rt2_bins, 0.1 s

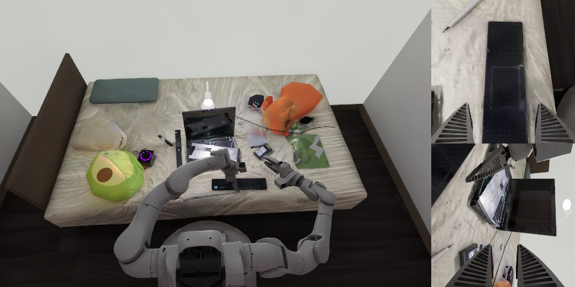R 579 -373 156, 77 55 -34, 27 20 94, 39. L 506 -204 30, -1 -32 -95, -100 3 0, 107. Camera -137 -35 1422, 56 -3 -83, -5 -100 0

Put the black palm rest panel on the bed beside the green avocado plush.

0 128 128 128 128 128 128 171 128 128 127 128 128 128 25
